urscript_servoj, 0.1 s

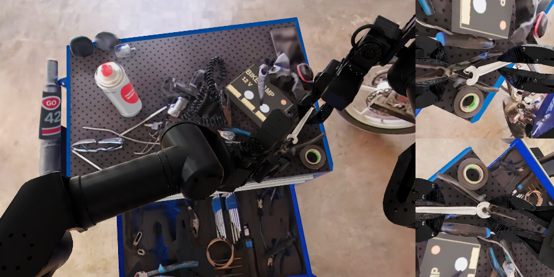R joints 73 -158 -8 -31 -85 -65 87, 524 -275 52, -22 28 -93, 69 72 5, 13. L joints 84 169 79 -86 120 36 22, 452 -204 18, 22 -58 -78, -82 -54 17, 21. Camera 308 -14 761, 27 -2 -96, -13 -99 -2
servoj([1.2799, -2.7588, -0.1480, -0.5434, -1.4904, -1.1313, 1.5128]) # right
rq_move(220) # right
servoj([1.4578, 2.9573, 1.3747, -1.4959, 2.0983, 0.6367, 0.3800]) # left
rq_move(196) # left

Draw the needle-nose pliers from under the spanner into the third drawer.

rq_move(255) # right
servoj([1.4588, 2.9125, 1.4062, -1.5044, 2.1497, 0.6498, 0.3507]) # left
rq_move(255) # left
